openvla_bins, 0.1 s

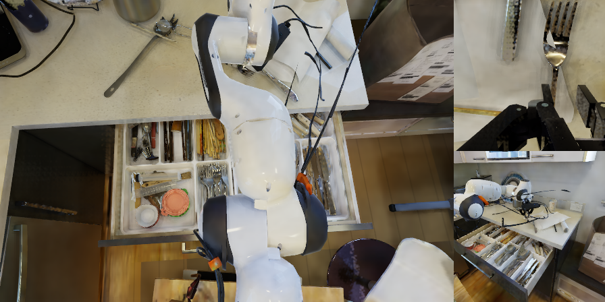R 21 -293 931, -13 13 98, -60 78 -18, 29. Camera 858, 0 -28 -96

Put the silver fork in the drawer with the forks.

128 129 131 127 129 129 88
